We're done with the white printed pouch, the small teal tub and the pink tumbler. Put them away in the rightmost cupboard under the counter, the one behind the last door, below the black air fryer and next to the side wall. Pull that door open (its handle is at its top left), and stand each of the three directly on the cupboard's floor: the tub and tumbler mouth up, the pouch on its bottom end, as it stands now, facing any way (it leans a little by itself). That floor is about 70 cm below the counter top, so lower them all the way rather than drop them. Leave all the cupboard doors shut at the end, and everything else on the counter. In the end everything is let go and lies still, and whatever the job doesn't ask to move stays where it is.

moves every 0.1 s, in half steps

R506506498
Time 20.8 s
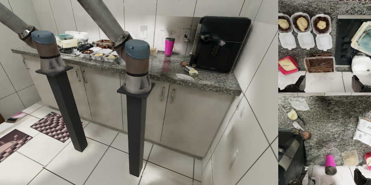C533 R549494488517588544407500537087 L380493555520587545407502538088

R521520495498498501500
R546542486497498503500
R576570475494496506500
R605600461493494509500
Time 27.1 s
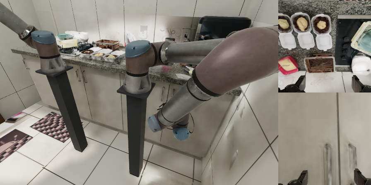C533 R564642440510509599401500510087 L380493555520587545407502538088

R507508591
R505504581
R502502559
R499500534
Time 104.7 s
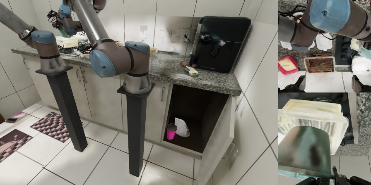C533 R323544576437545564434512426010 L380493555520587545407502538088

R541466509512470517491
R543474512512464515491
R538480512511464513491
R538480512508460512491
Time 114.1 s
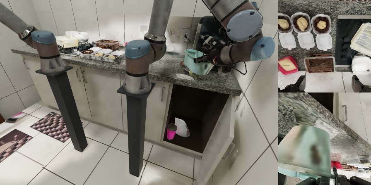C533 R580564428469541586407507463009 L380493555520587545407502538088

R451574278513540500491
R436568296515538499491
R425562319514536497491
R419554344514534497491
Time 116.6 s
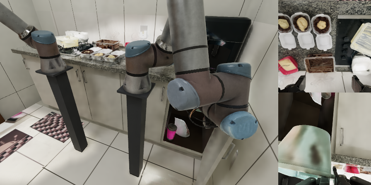C533 R570593385504531595401512500009 L380493555520587545407502538088

R596712536500526500492
R598730554502530499492
R574680548502524499492
R572686566502524499492
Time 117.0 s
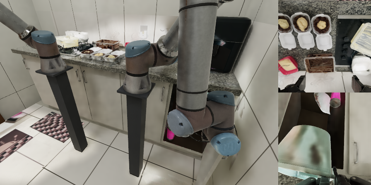C533 R581618389514531594401512511009 L380493555520587545407502538088

R567692582504526499492
R567708606504530499492
R560716627506532498492
R544664605504524499492
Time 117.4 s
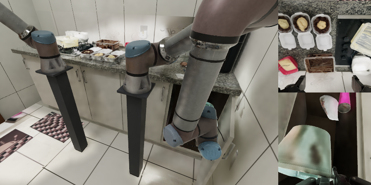C533 R589642400525529592403512522009 L380493555520587545407502538088

R531656618506524498492
R520644629506524498492
R512640642508526497492
R503632652509528497492
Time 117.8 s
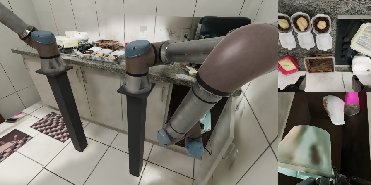C533 R592661415535527590406513532009 L380493555520587545407502538088

R493614653509526497492
R486594645509524497492
R482572628508520497492
R480552605508516497492
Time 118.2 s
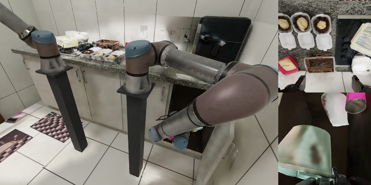C533 R591673432544523587410513542009 L380493555520587545407502538088

R483534578506512498492
R488520551504508499492
R492510531
R495504517
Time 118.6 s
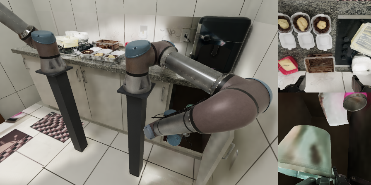C533 R590677439548522585412513546009 L380493555520587545407502538088

R498500507
R499498504
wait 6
R501508497
R505528496499498503492
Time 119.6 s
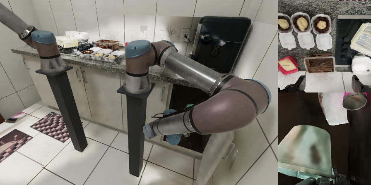C533 R589677440548521585412512546009 L380493555520587545407502538088

R512560492496494506492
R521598488492492507492
R533634486487490511492
R545666484483488512492
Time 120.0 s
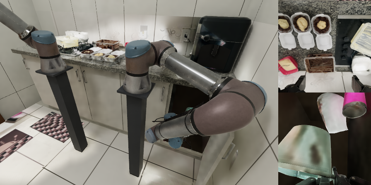C533 R592687439545525586411511544009 L380493555520587545407502538088

R557690486481488513492
R569708490479488514492
R580716497478488514492
R591718506477488512492
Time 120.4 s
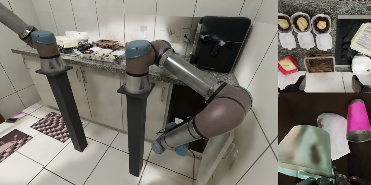C533 R599711438539535585408509538009 L380493555520587545407502538088

R597710516478490510492
R602698530477492508492
R603680544480494505492
R600660556482496502492
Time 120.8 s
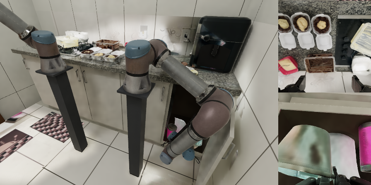C533 R611735441534544583406508534009 L380493555520587545407502538088

R594636567485496501492
R586614576489498498492
R575590580490498497492
R562570580492498496492
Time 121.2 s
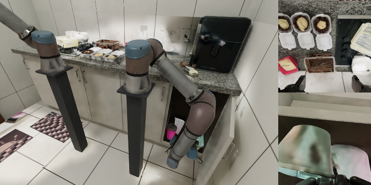C533 R622750449533548581406510532009 L380493555520587545407502538088

R549552574
R537538563
R525524546
R515514531
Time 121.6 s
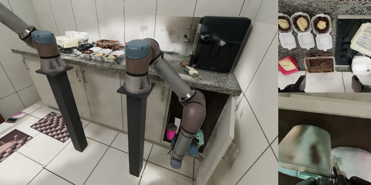C533 R626755457533549581406511531009 L380493555520587545407502538088

R510508518
R505504509
R503502503
hold
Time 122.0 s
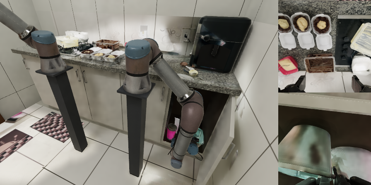C533 R627756459533549581406511531009 L380493555520587545407502538088

hold
hold
R502502499499500498516
R502504499499500498516
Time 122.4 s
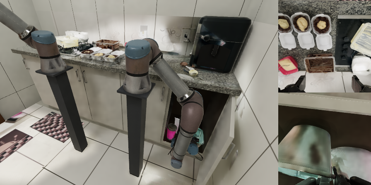C533 R627756459533549580406512531009 L380493555520587545407502538088

R500504500500500500516
R500504500500500500516
R500502500500500500508
hold
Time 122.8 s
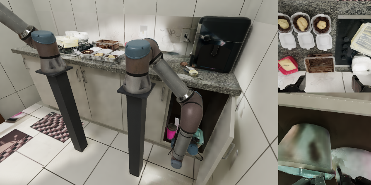C533 R627756458533549580406512531025 L380493555520587545407502538088

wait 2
R497484497
R493470492503500503500
R485442476502502506500
R483416457502504506500
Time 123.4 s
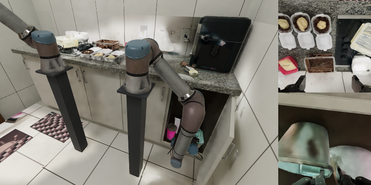C533 R626754458533549581406511531025 L380493555520587545407502538088

R464396430502506506500
R449382404504508505500
R437376382506510504500
R449402404505508502500
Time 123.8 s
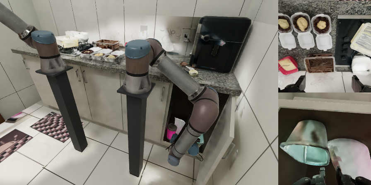C533 R621741448534549580406508534025 L380493555520587545407502538088

R445402399505508502500
R442402391507508502500
R436394379507510502500
R448414402506508500476
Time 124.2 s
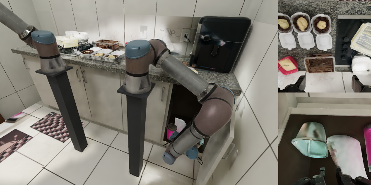C533 R614730435536548580408506538025 L380493555520587545407502538088

R445410394506510500476
R443406388508510499476
R438398373508512499490
R451418398508508499488
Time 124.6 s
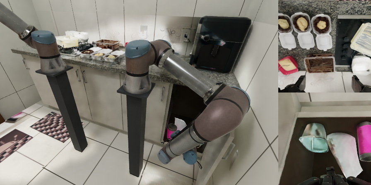C533 R608721423539546580409505541001 L380493555520587545407502538088

R449412391508510497500
R447408385508510497500
R443398370509512497500
R454418395508510497500
